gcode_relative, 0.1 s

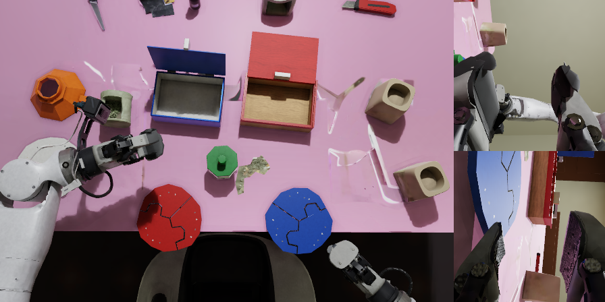R 172 -230 50, 68 72 -14, 11 8 99, 45. L 380 145 182, 36 -93 0, 0 0 100, 38. Camera 229 3 925, 17 0 -98, 2 -100 0

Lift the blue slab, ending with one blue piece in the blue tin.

T1 G91 G1 X-0.9 Y0.4 Z-5.6 A-0.2 B-0.2 C0.4 S44.7
T2 G91 G1 X0.0 Y0.0 Z0.0 A0.0 B0.0 C0.0 S38.8
